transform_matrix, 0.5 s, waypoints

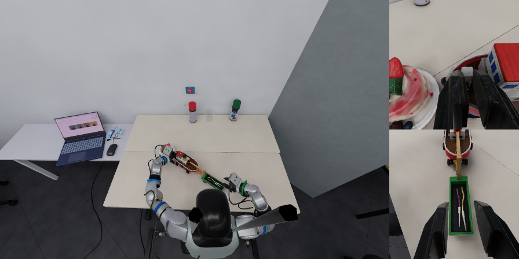R 230 -96 155, 48 72 -50, 83 -56 -1, 29. L 441 204 114, 71 -50 -50, -58 -82 0, 13. Camera -72 47 1008, 63 2 -78, 0 -100 -3
right matrix: 0.289 0.829 0.478 0.230 0.411 -0.558 0.721 -0.096 0.864 -0.012 -0.503 0.155; gripper: 0.029
left matrix: 0.406 -0.579 0.707 0.441 -0.284 -0.815 -0.505 0.204 0.869 0.005 -0.496 0.114; gripper: 0.013

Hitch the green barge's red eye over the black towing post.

right matrix: 0.290 0.829 0.478 0.230 0.409 -0.559 0.721 -0.096 0.865 -0.014 -0.501 0.155; gripper: 0.030
left matrix: 0.406 -0.583 0.704 0.438 -0.286 -0.812 -0.508 0.208 0.868 0.005 -0.496 0.116; gripper: 0.017
